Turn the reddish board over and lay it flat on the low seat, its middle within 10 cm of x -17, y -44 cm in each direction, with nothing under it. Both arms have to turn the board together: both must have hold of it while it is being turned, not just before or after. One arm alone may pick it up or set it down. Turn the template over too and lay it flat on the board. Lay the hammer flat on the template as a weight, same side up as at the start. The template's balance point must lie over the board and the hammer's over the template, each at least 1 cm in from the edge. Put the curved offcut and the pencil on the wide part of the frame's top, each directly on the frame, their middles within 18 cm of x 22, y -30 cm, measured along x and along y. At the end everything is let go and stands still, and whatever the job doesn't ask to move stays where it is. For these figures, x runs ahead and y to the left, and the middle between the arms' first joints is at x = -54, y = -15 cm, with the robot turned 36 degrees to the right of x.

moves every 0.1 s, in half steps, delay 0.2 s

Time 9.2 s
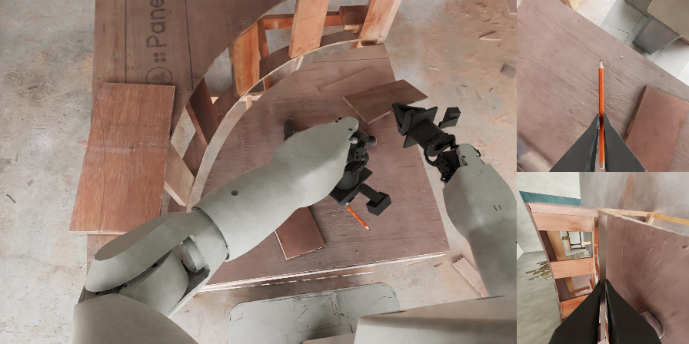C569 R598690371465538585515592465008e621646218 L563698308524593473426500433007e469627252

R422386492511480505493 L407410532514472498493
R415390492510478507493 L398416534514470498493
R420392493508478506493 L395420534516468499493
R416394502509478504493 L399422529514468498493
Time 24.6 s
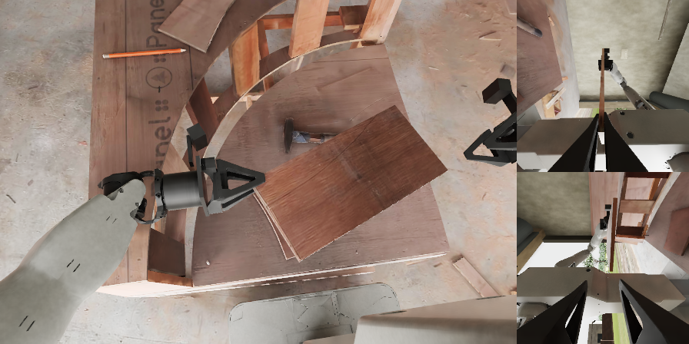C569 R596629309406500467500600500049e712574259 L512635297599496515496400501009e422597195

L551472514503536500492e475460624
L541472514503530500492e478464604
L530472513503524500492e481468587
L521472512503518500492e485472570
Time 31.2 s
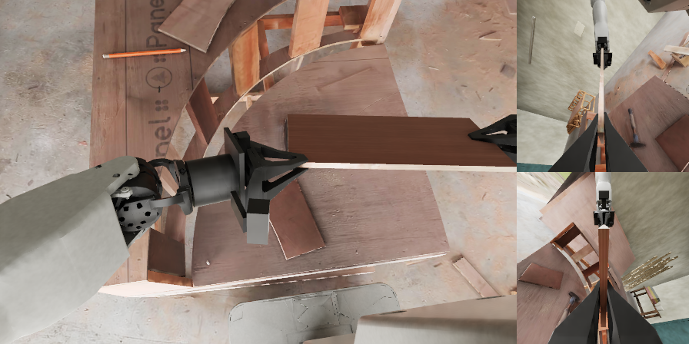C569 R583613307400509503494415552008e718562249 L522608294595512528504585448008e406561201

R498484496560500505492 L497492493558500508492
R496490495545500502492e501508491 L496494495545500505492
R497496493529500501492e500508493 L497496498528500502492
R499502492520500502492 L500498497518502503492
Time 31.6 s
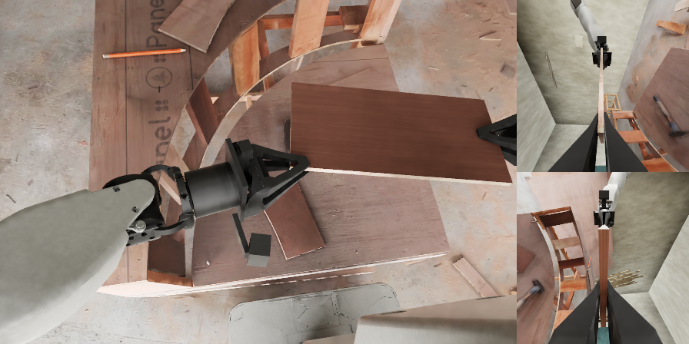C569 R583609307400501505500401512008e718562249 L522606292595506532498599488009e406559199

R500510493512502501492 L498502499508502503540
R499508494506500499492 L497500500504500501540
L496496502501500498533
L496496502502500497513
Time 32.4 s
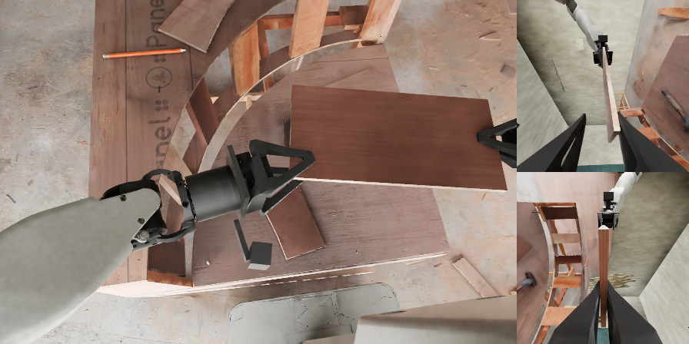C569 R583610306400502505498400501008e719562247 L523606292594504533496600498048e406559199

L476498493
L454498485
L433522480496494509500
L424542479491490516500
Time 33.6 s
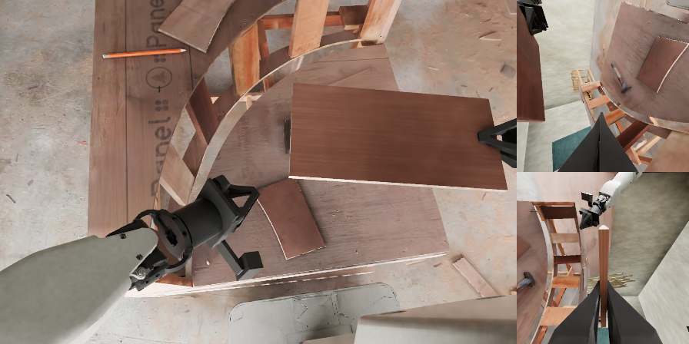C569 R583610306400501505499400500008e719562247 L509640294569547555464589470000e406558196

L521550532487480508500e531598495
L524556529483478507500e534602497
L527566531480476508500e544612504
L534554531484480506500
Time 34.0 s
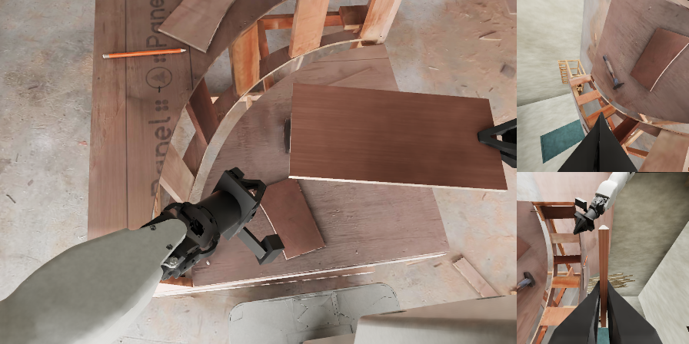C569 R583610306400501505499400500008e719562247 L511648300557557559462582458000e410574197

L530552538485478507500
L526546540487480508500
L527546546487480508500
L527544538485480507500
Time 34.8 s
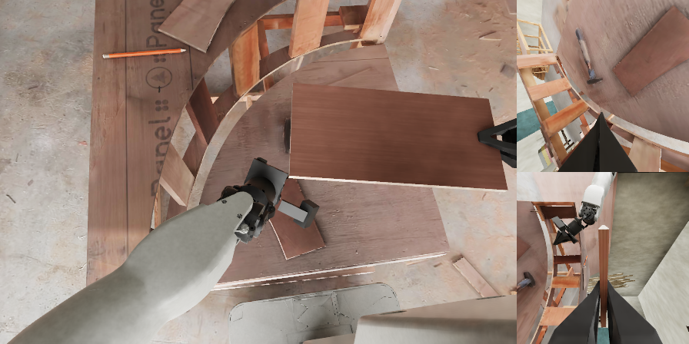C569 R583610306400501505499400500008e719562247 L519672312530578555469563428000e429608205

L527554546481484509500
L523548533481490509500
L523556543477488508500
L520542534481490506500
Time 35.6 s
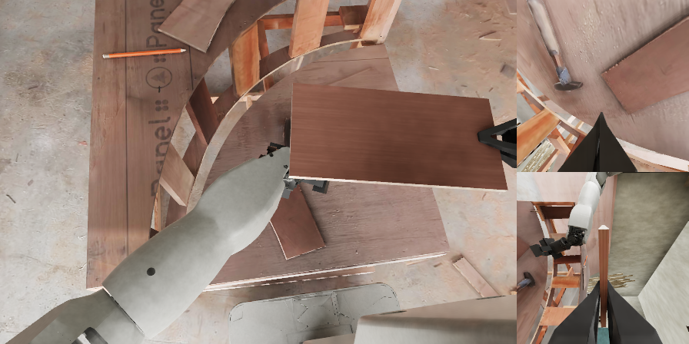C569 R583610306400501505499400500008e719562247 L524696324508595530477531408000e450625225

L515516518489500502500
L503508507
hold
L502502497
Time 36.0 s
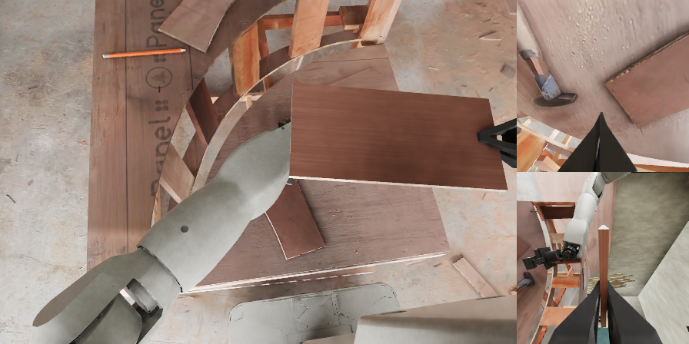C569 R583610306400501505499400500008e719562247 L526702330504598517476518404000e458628237

L502502497
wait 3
L501508498
L501512498
L501512498
L498514499
L502514501
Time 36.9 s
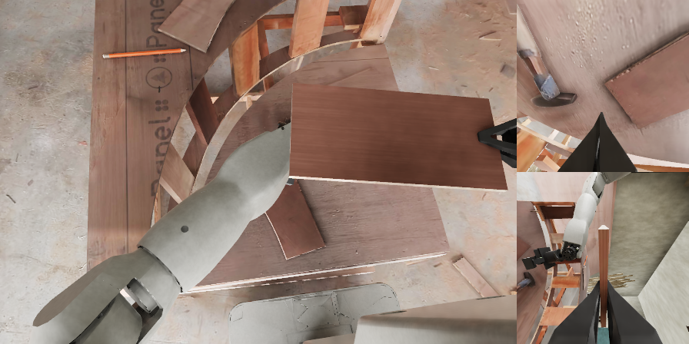C569 R583610306400501505499400500008e719562247 L526703330504598517476517404000e458628237

L503512500
L504512501
L504514501
L503512500
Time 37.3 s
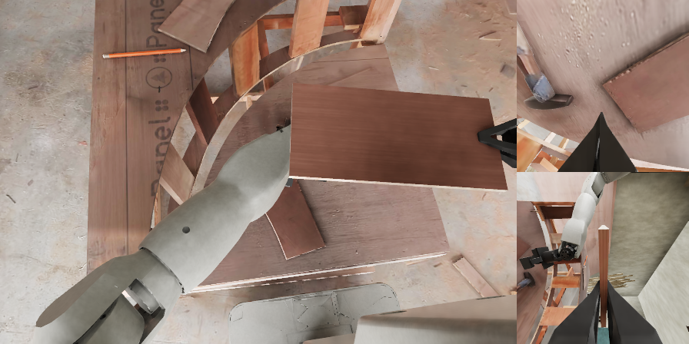C569 R583610306400501505499400500008e719562247 L526706330504599517477517404000e459629236

L504512498
L503512500
L502510501
L502510501
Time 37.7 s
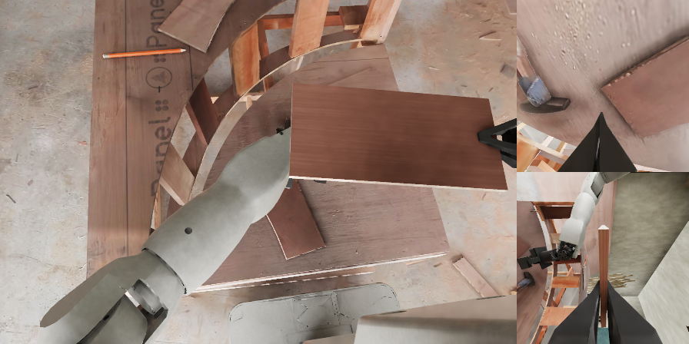C569 R583610306400501505499400500008e719562247 L526708329504599517477517404000e460629236

L503512502
L502514501
L504514501
L503514500
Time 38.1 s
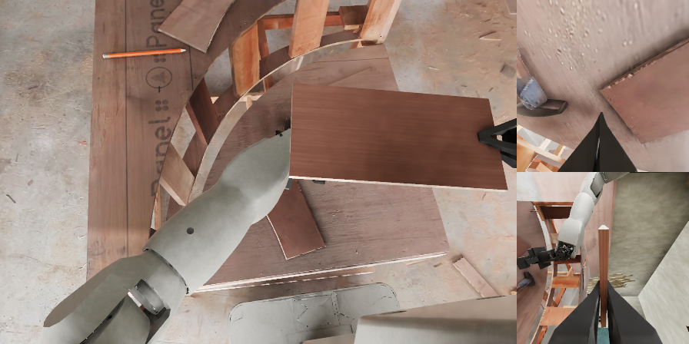C569 R583610306400501505499400500008e719562247 L526710330504598517477517404000e461630236

L503514500
L503514500
L500500500
hold
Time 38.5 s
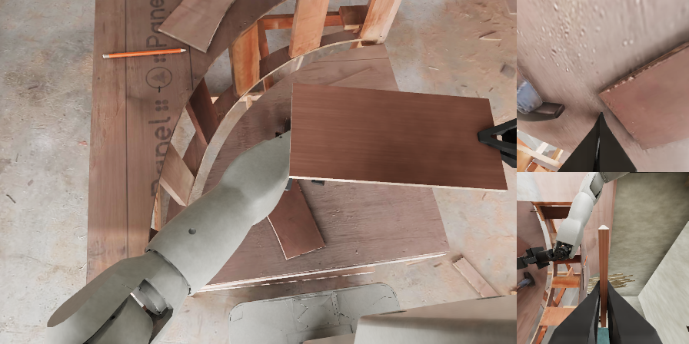C569 R583610306400501505499400500008e719562247 L526712330504599517477517404000e461630236

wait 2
L504502483
L507504466
L508506450
L502506448
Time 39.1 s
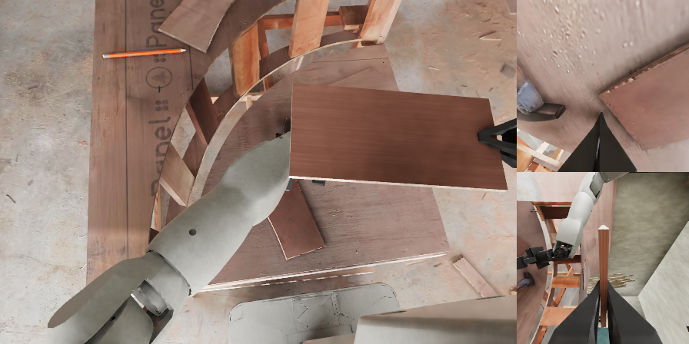C569 R583610306400501505499400500008e719562247 L527712329504598518477518404000e461630235

L501506447
L503508443
L503508443
L504508442
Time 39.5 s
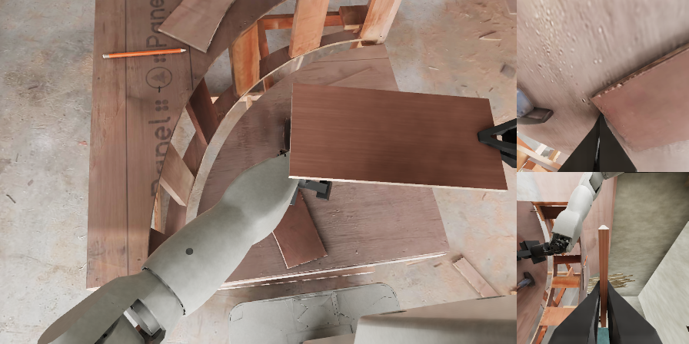C569 R583610306400501505499400500008e719562247 L528712321504598519476519405000e459630229

L504508442
L504506442
L502506445
L502508448
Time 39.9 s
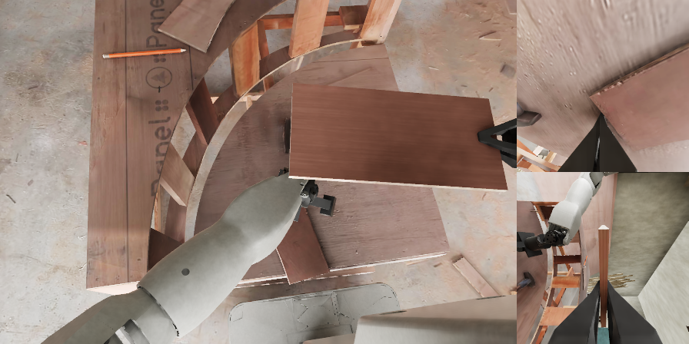C569 R583610306400501505499400500008e719562247 L530712312505598519476520405000e457630224

L499484470
L496460488
L492444497503488492500
L495436497511478481500
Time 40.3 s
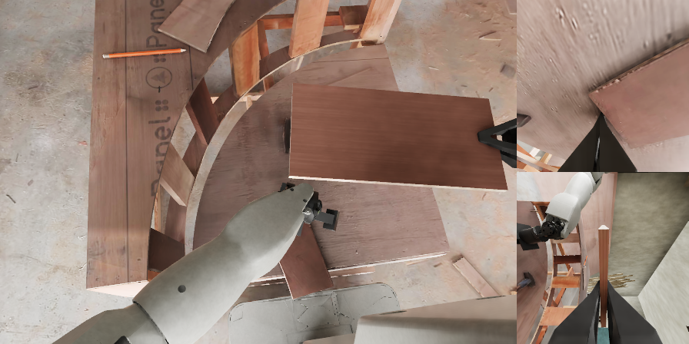C569 R583610306400501505499400500008e719562247 L531711304504598517476518405000e454629219

L491452474522458462500
L491480435525444447500e511498303
L497492410531428431500e544496245
L501486415534428431500e558492246
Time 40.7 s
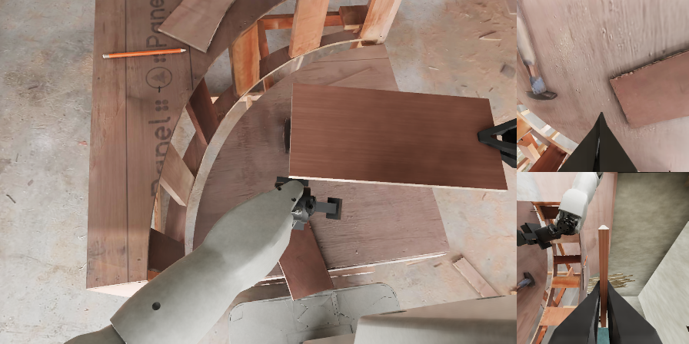C569 R583610306400501505499400500008e719562247 L530699305515595528493530405000e451628211

L495478421535424429500e567486247
L485476431535426436500e565482267
L482476429533424435500e576474265
L475476421534418431500e586466262
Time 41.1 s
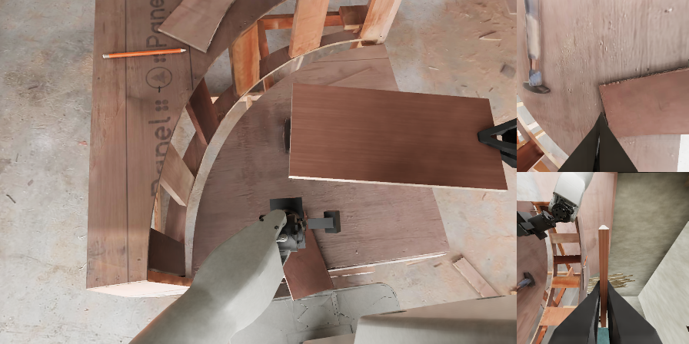C569 R583610306400501505499400500008e719562247 L532700298526589537512535407000e453628194

L474476418533416428500e600460260
L466474415534412426500e612452263
L463474403530396409500e635442251
L459476388524384390500e657430248
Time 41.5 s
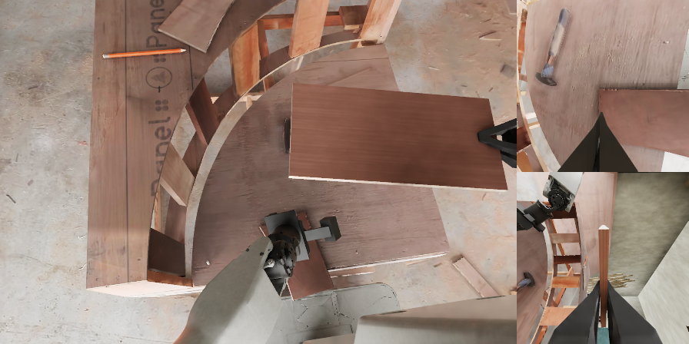C569 R583610306400501505499400500008e719562247 L534698294535579550535539414000e459628178

L454484377507378371540e657424261
L445492369490374354540e656418277
L437500363475372341533e647416297
L431508361462374332512e635416321
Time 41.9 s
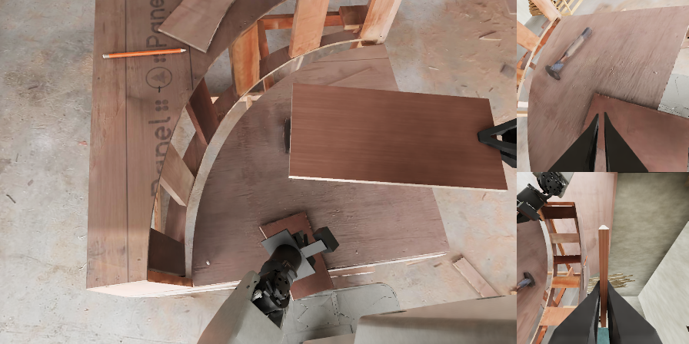C569 R583610306400501505499400500008e719562247 L537695288545564562562527427019e469625160

L430514359452378325500e624420343
L433516363447386324500e613426369
L436520368445394325500e602434393
L439524374445400325500e592444413
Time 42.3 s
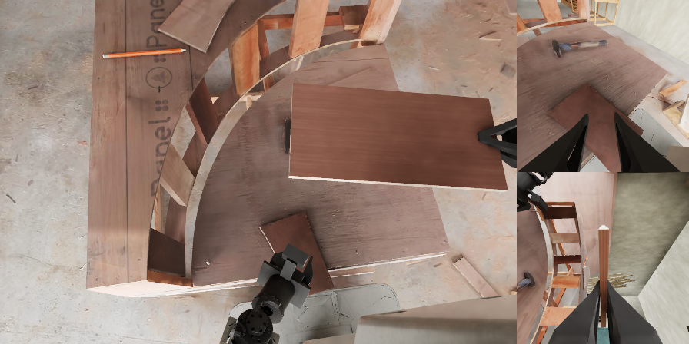C569 R583610306400501505499400500008e719562247 L536696276553547571585476452040e482620144

L442536377445410335500e580456434
L446546379446420340500e569468450
L450548394454432363500e554476465
L455546410463444386500e540484477
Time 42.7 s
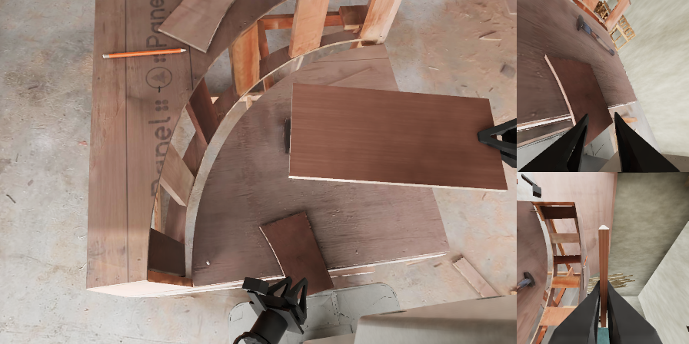C569 R583610306400501505499400500008e719562247 L534699263554532578563423488040e491615135

L463532438475460424500e528490485
L475520466487476459500e516494491
L491508489497494490500
L499496504
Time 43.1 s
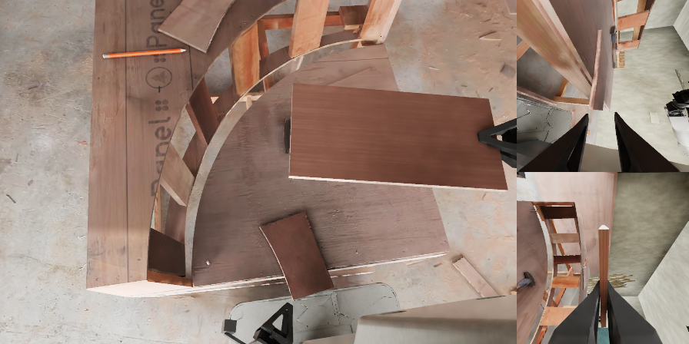C569 R583610306400501505499400500008e719562247 L529706249546520586511402517040e496613132

L497494508
L497494508
L498496506
L499498504
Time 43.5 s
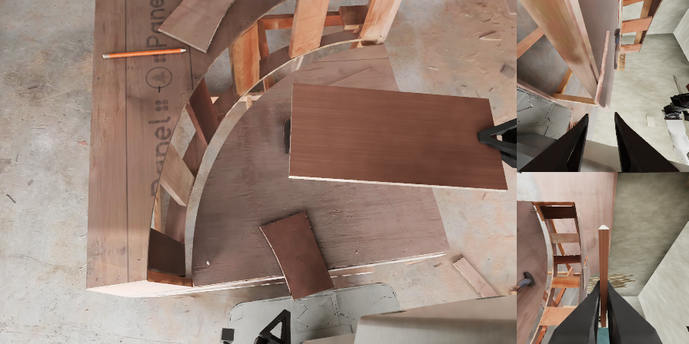C569 R583610306400501505499400500008e719562247 L529707247546521587509402519040e497612131

hold
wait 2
L501512516512500494500
L504526532524500487500
L508534545519500491500
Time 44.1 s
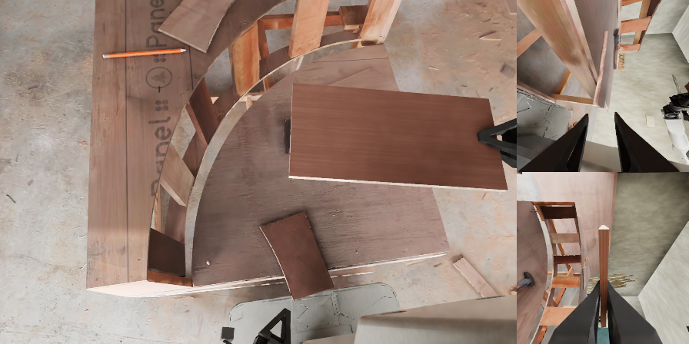C569 R583610306400501505499400500008e719562247 L528706248546517587508402516040e497613132

L516520548512498494500
L521504544507498497500
L522506538
L524508532
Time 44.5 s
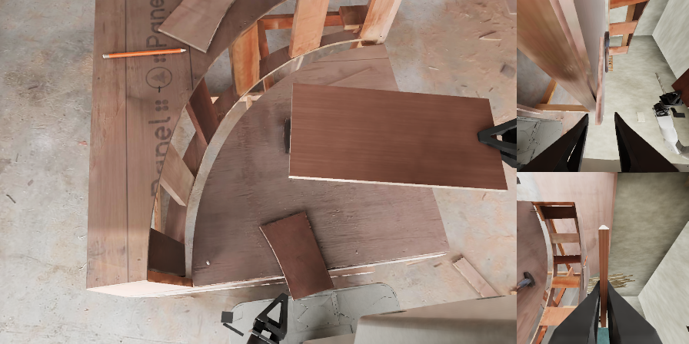C569 R583610306400501505499400500008e719562247 L529709258546504589502400503040e499622141

L522506535
L515504520498500499460e500510514
L506500512501500498460e494506508
L500502500500500500474
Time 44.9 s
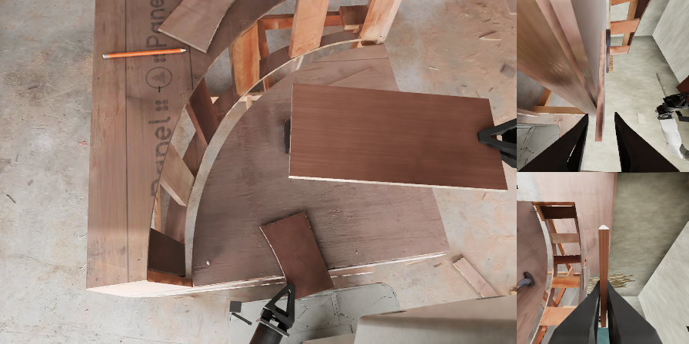C569 R583610306400501505499400500008e719562247 L533711263546504589502400503033e501625144

L497504498499500502491
L498502496499500502491
L500502497500500500491
hold
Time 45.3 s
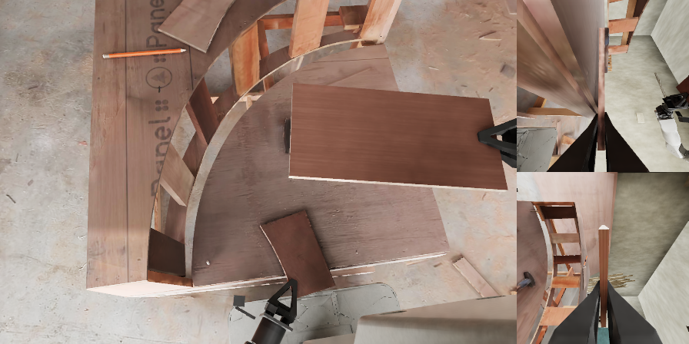C569 R583610306400501505499400500008e718563248 L534710265546503589502400502010e501626146

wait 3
R499522504501500498492 L496484499
R498544506501500496492 L493466500
R495578511499502492492 L470460494498494499491
R493602517498502489492 L446460489501490498491
R490620518498500489492 L427470486500488500491
R489622519498500489492 L423478485500488500491
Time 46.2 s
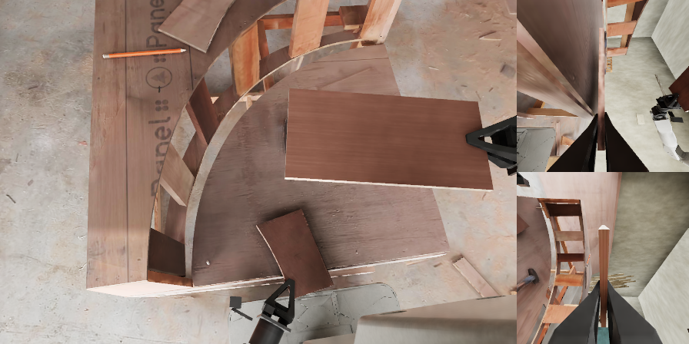C569 R583619308400504506496400499008e717568249 L530705264544504590502400504010e499623142

R490622522498502489492 L424480486501486498491
R489620519500502490492 L430480488501486498491
R489620516500500490492e459580503 L448482491501490498491
R490616515499500492492e458578500 L461486492503494500491
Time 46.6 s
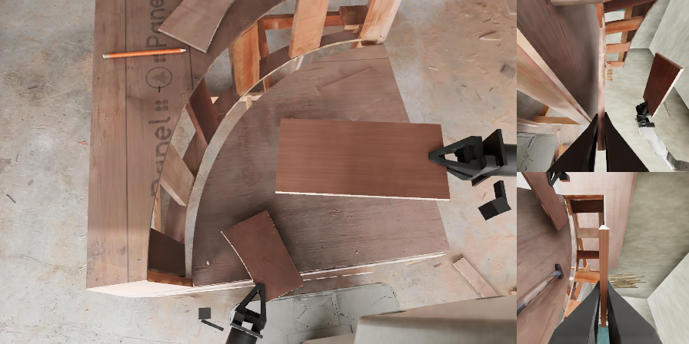C569 R583645312401514507486401500008e711581252 L514702262534505594502400505010e497619138

R489610505496500495492 L482490495
R492606494496498495492 L496490499
R492592501 L503492502
R492588504 L503492502e487498501
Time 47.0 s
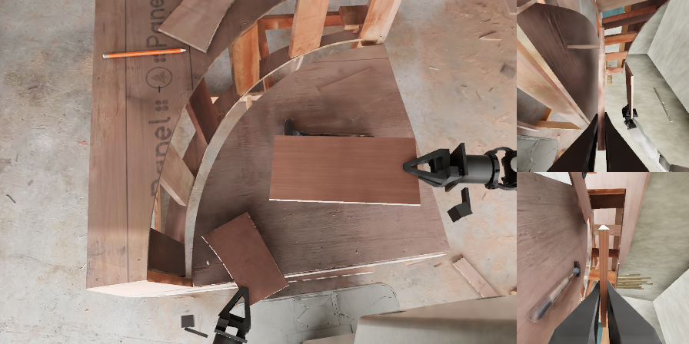C569 R582667316402520507480402500008e703595253 L506701260530505595502400505010e495617136

R492588501 L503494502e484498501
R491584499 L498494503
R491568499 L503494502
R494552498 L504496501
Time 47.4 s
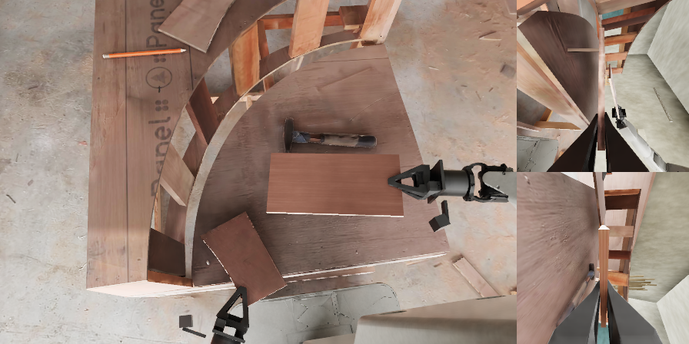C569 R582686315402520507480402501008e696605253 L505700260530505595502400504010e494616136

R496536499e477528491
R496530499e480524491
R494526501
R496530492
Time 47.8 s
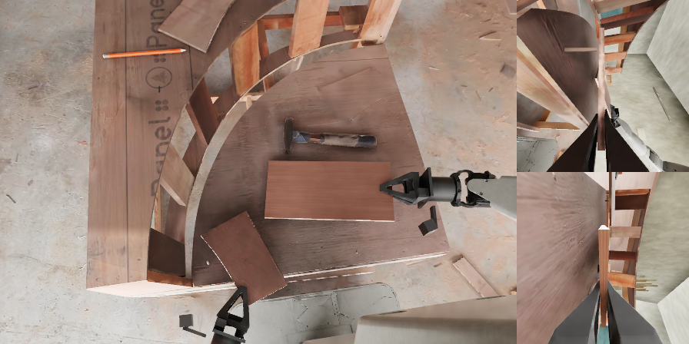C569 R582695316402520507480402501008e691611254 L506700260531504595502400504010e493616136

R496520495500500500535 Le486498502
R495508497501500498535 Le486498502
R497506498500500497527
R498506499500498497508
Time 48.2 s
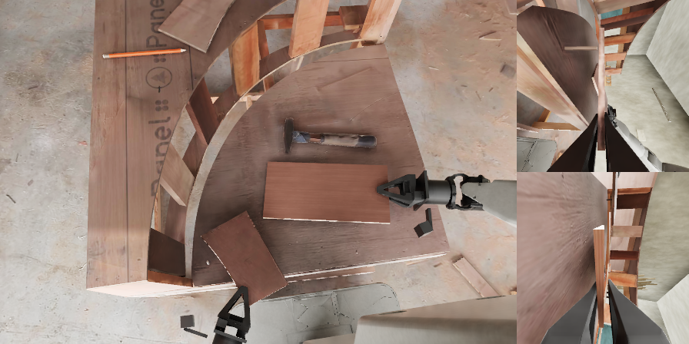C569 R582699315402519507481402501025e688613253 L507700260530504595501400504010e493616136

R498504499
R500506500
R500506497
R500514497499500484500
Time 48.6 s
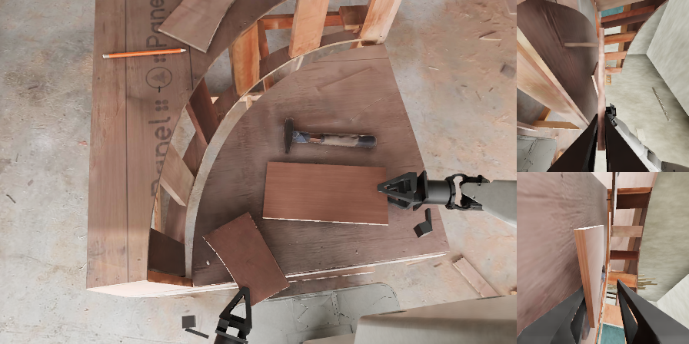C569 R582699315402519507481402502042e688614253 L507700260530504595501400504010e492616136

R498524499498500472500
R498520499497500469500
R500518503500500468500
R505518506500500468500
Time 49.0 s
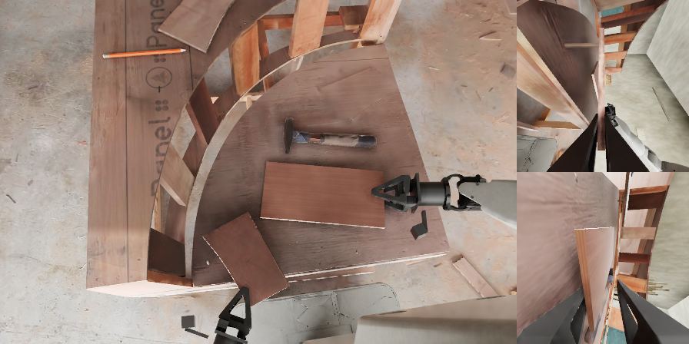C569 R580704314406532506468405503042e688613253 L507700260531504595501400504010e492616136

R503516507498500472500
R519506504499500484500 Le483498503
R539496500 Le481498503
R559494500
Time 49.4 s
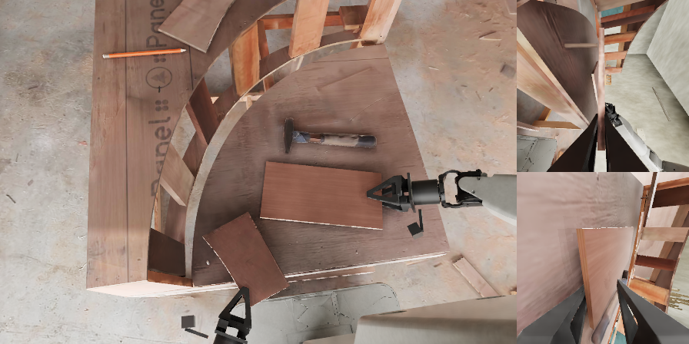C569 R580708314414551505449414504042e690611254 L507700260530504595502400504010e492616136

R567492498
R553454498
R540418499
R511414515490514493500
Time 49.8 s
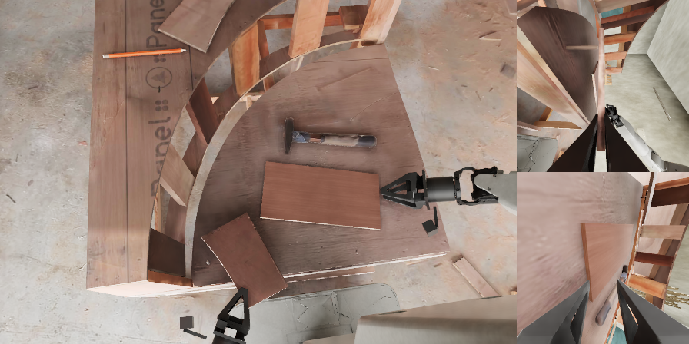C569 R589704315414551507449414504042e695606253 L506700259531505595502400504010e489615136

R494436530480528483500 Le483498503
R465466539472538481512 Le481498503
R440486541468544483512e471538504
R433502541466546479507e452558510 L496500502
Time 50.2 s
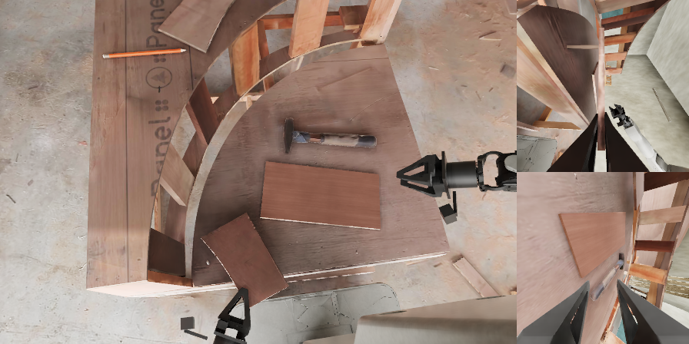C569 R592690321421559514444420520045e701598253 L507700259530505595501400504010e489615136

R428502540467546482500
R426502536467546482500
R428500547465546480500
R425494555467546482500 Le481496503
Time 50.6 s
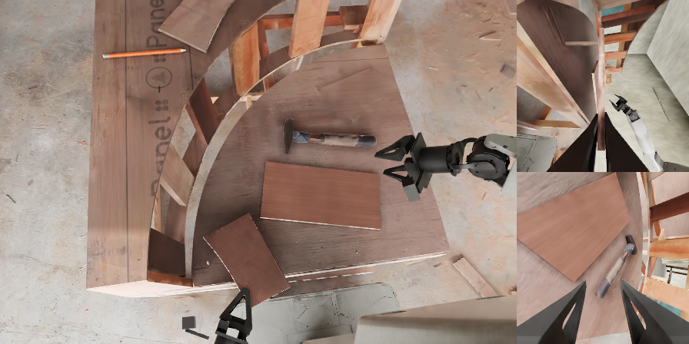C569 R581691329438576522446439558053e693607255 L507700259531505595501400504010e487615136

R428488562471546482500 Le478496504
R452494537482528490500
R454498531482526490500
R478504524485520490500
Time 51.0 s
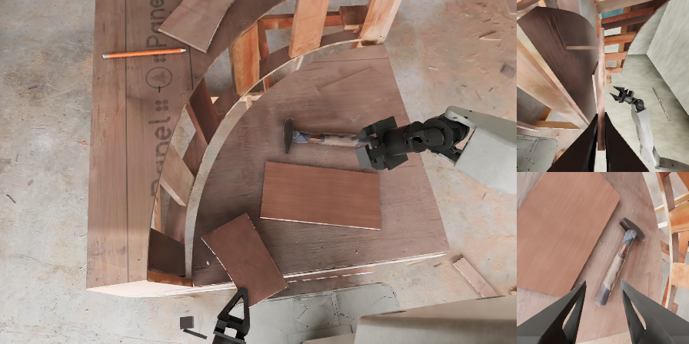C569 R568691338456587520463462585053e677618263 L506700259530505595502400504010e485615137

R468506531479528485500
R470498523484520491500
R448492537481528489500 Le479496505
R442496545471540482500 Le477496506
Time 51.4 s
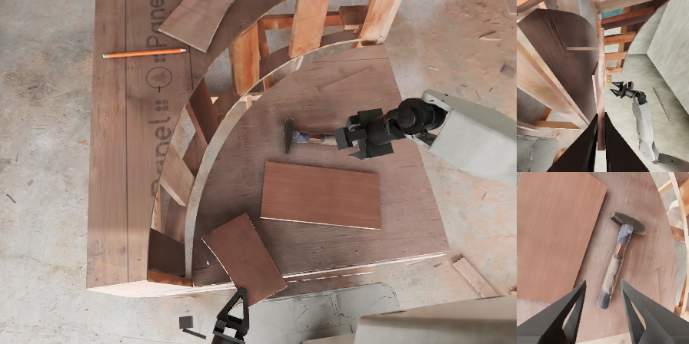C569 R563692342467593515476476594053e666622269 L506700259530505595502400504010e484615137

R449514552470544479500e379518554
R436518550476536486500e376516545
R454532524483522493500e410516520
R475542507491510496500
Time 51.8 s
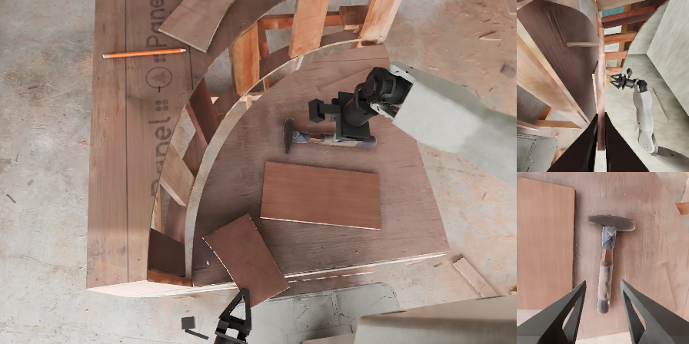C569 R555693351480598506499493600053e649625278 L507700259530505595501400504010e482614138

R497534493495502497500 Le481498506
R511520495 Le482498505
R506506499
R506504499
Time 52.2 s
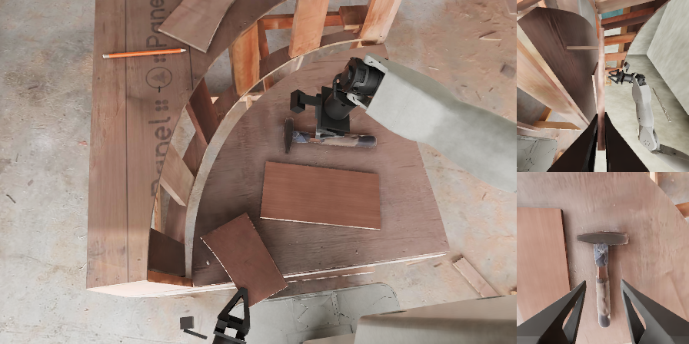C569 R549697354482598502506499600053e638627281 L506700259530504595502400504010e481614138

R504502501
R504502501
hold
R500520500 L502482501503500517491
R498536499 L503464502508502535491
R498550499 L510448510514506554491
R493552493 L506452512517508566491
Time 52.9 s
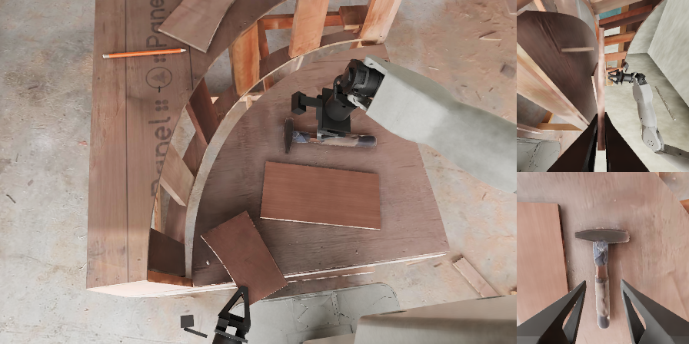C569 R551700355483599502506499600053e637627280 L507698261530505595510400502010e479613138

R489536492e472518481 L509452519523510568491e459482503
R491524491e477516481 L512456525526510567491e456488511
R493520493 L510458531528512568491
R495518494 L515456535528512568491
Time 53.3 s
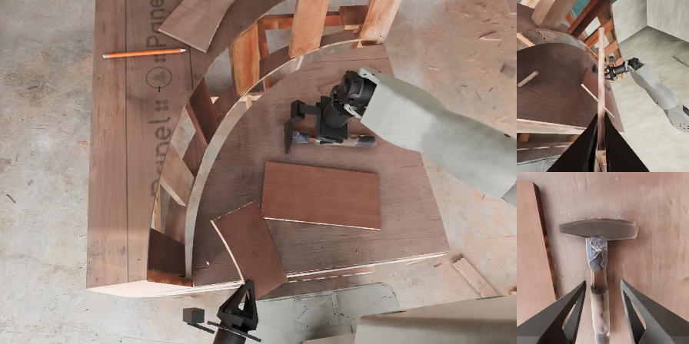C569 R551708355484599503506498600053e634630278 L508689263533507594554416488010e474609136

R495510497499500502460 L515456535526510567491
R495504497499500502460 L514456532527510566491
R496502495500500500461 L514454532527512566491e479496510
R497500500503500500473 L514456532529510567491e481498509
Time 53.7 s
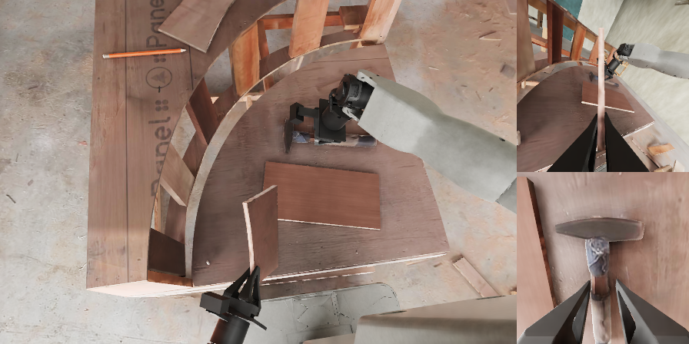C569 R551710354483599502506499600034e632631277 L512681269538508592585457469010e469608138

R497502500503500500473e489508488 L512458535529512567491
R499502502501500498473e488510486 L515464538529512567491
R496502499 L517474541531510568491
L522484545532510566491
